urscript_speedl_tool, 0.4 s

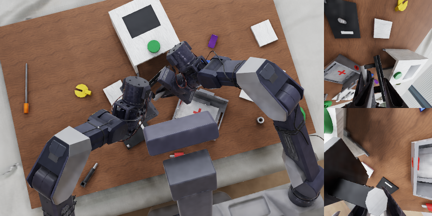R -2 1196 228, -59 80 -12, 74 47 -49, 15. L -45 1146 226, 21 82 54, -56 -35 75, 17. Camera 1342, 0 99 15, 100 0 0

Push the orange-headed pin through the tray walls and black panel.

speedl(in_tool([-0.035, 0.030, -0.111, -0.15, -0.29, -0.01]), a=5) # right
rq_move(255) # right
speedl(in_tool([0.081, -0.006, -0.060, 0.09, 0.05, 0.33]), a=5) # left
rq_move(211) # left
